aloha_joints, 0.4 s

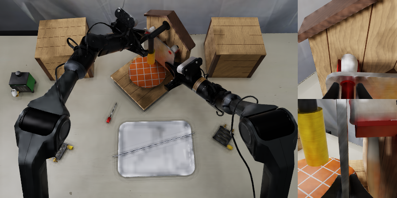R joints 15 126 -65 -37 -50 24, 500 -62 129, 73 66 -19, 67 -74 -1, 4. L joints -15 128 -108 -64 32 75, 571 27 201, 60 -65 -47, -74 -67 0, 13. Camera 4 6 852, 45 0 -89, 0 -100 -1
[-0.268, 2.242, -1.883, -1.121, 0.555, 1.311, 0.13, 0.260, 2.198, -1.131, -0.645, -0.864, 0.416, 0.04]

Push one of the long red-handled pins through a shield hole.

[-0.260, 2.216, -1.832, -1.164, 0.550, 1.364, 0.24, 0.260, 2.198, -1.131, -0.647, -0.864, 0.416, 0.00]
